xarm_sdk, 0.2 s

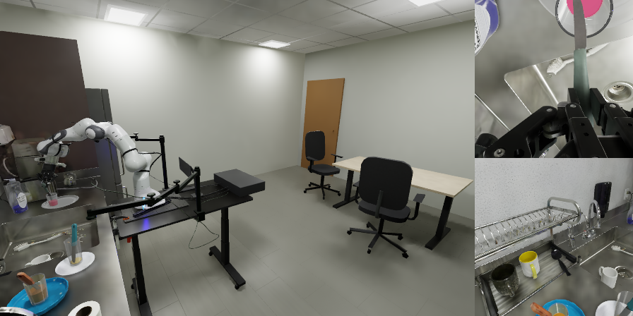R 587 -403 367, 30 25 -92, -89 42 -18, 19. Camera 267 1637 984, -54 -80 -26, -83 56 0
arm.set_servo_cartesian([587.2, -403.0, 366.9, -169.1, 20.6, -111.7])
arm.set_gripper_position(179)

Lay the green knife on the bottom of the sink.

arm.set_servo_cartesian([582.7, -382.4, 444.4, -170.3, 20.2, -113.2])
arm.set_gripper_position(0)
